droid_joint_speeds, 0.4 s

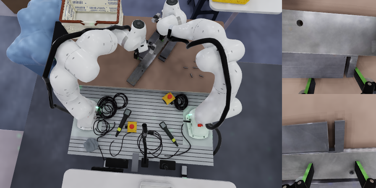R joints 20 30 7 -100 -5 127 -27, 591 -124 15, -1 -1 -100, 86 -51 0, 88. L joints -43 14 4 -126 -2 140 72, 437 68 7, -1 1 -100, -96 27 1, 88. Camera -184 13 1182, 25 1 -97, 7 -100 1

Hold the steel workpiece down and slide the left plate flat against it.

[0.00, 0.00, 0.00, 0.00, 0.00, 0.00, 0.00, 0.00, -0.01, 0.02, -0.01, 0.04, 0.00, -0.01, -0.02, 0.00]
